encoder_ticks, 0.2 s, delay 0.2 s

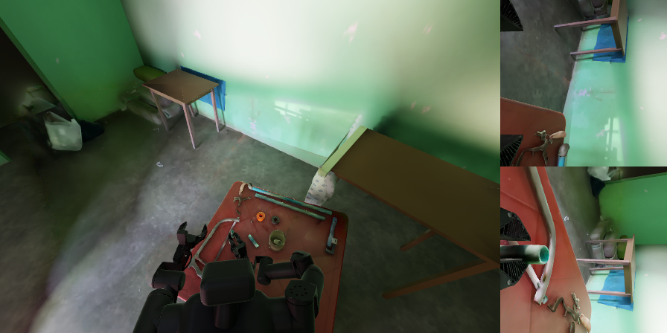R joints -45 -31 108 -88 -52 -29 -51, 459 13 42, 88 40 -26, 42 -91 0, 21. L joints 20 13 2 -137 13 37 -2, 478 217 195, 95 -16 -27, -16 -99 1, 108. Camera -46 -55 1262, 66 -4 -75, -4 -100 2
1541,1698,3272,1052,1452,1721,1470,21,2279,2193,2069,493,2195,2473,2029,108

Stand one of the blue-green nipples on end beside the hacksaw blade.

1554,1711,3271,1084,1453,1707,1479,0,2279,2193,2069,493,2195,2473,2029,108
